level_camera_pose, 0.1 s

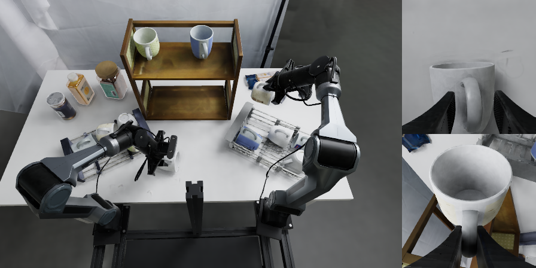R 248 637 561, -43 78 44, -38 29 -88, 13. L -128 799 343, 31 95 6, -16 11 -98, 36. Camera 900, 0 87 49, 100 0 0
R562659390457578544462529412013 L468700336531595506484511402036

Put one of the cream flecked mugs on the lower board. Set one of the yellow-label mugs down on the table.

R562659390457578544462529412000 L468697337513598512486514402036
